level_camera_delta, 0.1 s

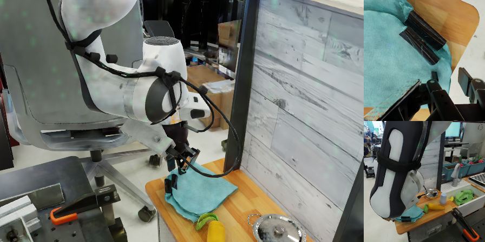R -13 571 705, 7 99 7, -74 1 68, 30. Camera 590, 0 52 85, 100 0 0

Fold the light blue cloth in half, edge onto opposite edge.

R502504500500499501470
